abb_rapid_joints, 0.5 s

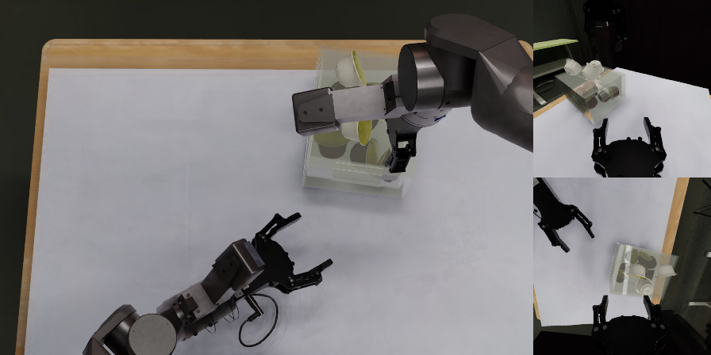R joints 104 31 -130 -88 43 32 42, 466 -154 211, 10 7 -99, 99 8 11, 70. L joints 4 23 46 -82 -9 -12 -13, 347 -52 93, 53 -81 -26, -84 -55 0, 70. Camera 98 4 1235, 29 0 -96, 0 -100 0
T_ROB_R: MoveAbsJ [103.7,31.0,-130.3,-87.7,42.9,32.0,41.9], vmax, fine, tool0;
T_ROB_R: g_MoveTo 69.7;
T_ROB_L: MoveAbsJ [3.9,23.0,45.6,-82.3,-9.5,-11.6,-12.9], vmax, fine, tool0;
T_ROB_L: g_MoveTo 70.0;

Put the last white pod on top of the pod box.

Stop;
